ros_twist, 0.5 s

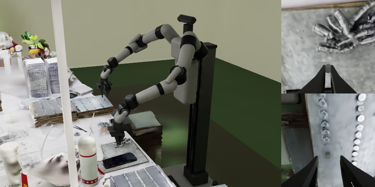R 457 -297 89, -1 1 -100, 100 1 -1, 31. L 537 306 41, 0 -3 -100, -100 1 0, 7. Camera 928 1692 845, -33 -88 -34, -94 35 0

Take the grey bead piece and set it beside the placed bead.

right_twist: {linear: {x: 0.052, y: 0.216, z: 0.071}, angular: {x: 1.18, y: -0.01, z: -0.01}}
right_gripper: {position: 0.032}
left_twist: {linear: {x: -0.018, y: -0.147, z: 0.118}, angular: {x: -1.18, y: 0.02, z: 0.01}}
left_gripper: {position: 0.003}
